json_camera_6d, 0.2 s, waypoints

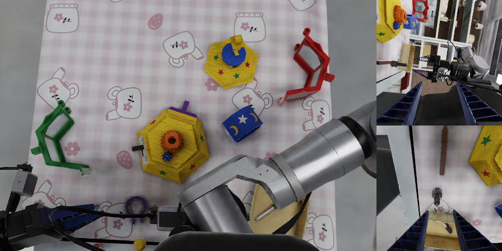R 59 179 851, 0 21 98, 1 -98 21, 45. L -168 151 765, 95 -32 3, -9 -36 -93, 63. Camera 968, 0 -21 -98
{"right": {"position": [0.059, 0.179, 0.851], "rotation": [-1.000, -0.005, 0.002, 0.005, -0.978, 0.207], "gripper": 0.045}, "left": {"position": [-0.168, 0.151, 0.765], "rotation": [-0.305, -0.877, 0.372, -0.092, -0.362, -0.928], "gripper": 0.063}}

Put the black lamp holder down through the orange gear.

{"right": {"position": [0.063, 0.192, 0.875], "rotation": [-1.000, -0.009, 0.003, 0.009, -0.978, 0.211], "gripper": 0.046}, "left": {"position": [-0.168, 0.151, 0.764], "rotation": [-0.309, -0.879, 0.364, -0.080, -0.357, -0.931], "gripper": 0.064}}
